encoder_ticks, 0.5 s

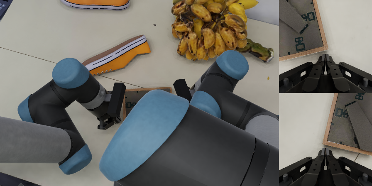R joints -193 -67 120 -129 -77 -139, 470 -166 34, -18 27 -95, 83 56 0, 1. L joints -219 -69 138 -173 -103 43, 397 31 33, 4 -32 -95, -99 -11 -1, 1. Camera 100 -140 941, 40 13 -91, 30 -95 0
-148,1280,3417,582,1169,471,1,-441,1261,3622,80,877,2537,1

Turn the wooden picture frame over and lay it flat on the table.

-147,1288,3418,573,1170,472,0,-441,1274,3621,67,877,2536,0
